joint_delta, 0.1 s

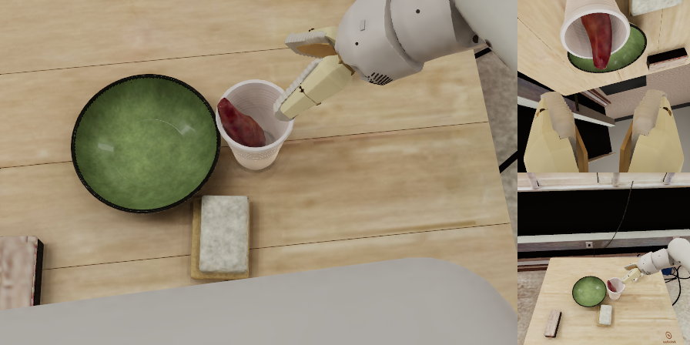R joints -41 58 77 60 -11 75 -55, 562 -125 240, 11 72 -69, -94 30 16, 80. Camera 153 -38 1077, 33 -4 -94, -13 -99 0

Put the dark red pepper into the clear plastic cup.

R497494501494504507500501
